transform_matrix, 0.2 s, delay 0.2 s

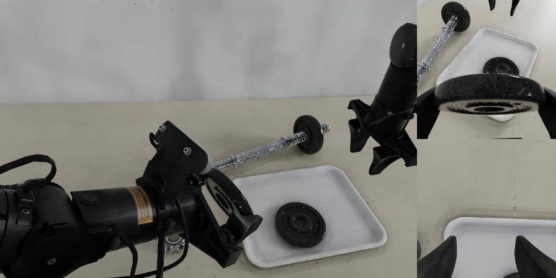R 389 -317 93, -1 0 -100, -98 -19 1, 55. L 240 -32 174, 50 -70 -51, -81 -59 2, 94. Camera 7 -10 487, 75 0 -66, -2 -100 -2
right matrix: 0.191 -0.982 -0.006 0.389 -0.982 -0.191 0.002 -0.317 -0.003 0.005 -1.000 0.093; gripper: 0.055
left matrix: 0.321 -0.806 0.497 0.240 -0.403 -0.591 -0.698 -0.032 0.857 0.023 -0.515 0.174; gripper: 0.094

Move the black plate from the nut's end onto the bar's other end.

right matrix: 0.714 -0.698 0.045 0.405 -0.698 -0.716 -0.036 -0.294 0.057 -0.006 -0.998 0.098; gripper: 0.059
left matrix: 0.321 -0.806 0.497 0.240 -0.405 -0.591 -0.697 -0.032 0.856 0.023 -0.516 0.174; gripper: 0.075
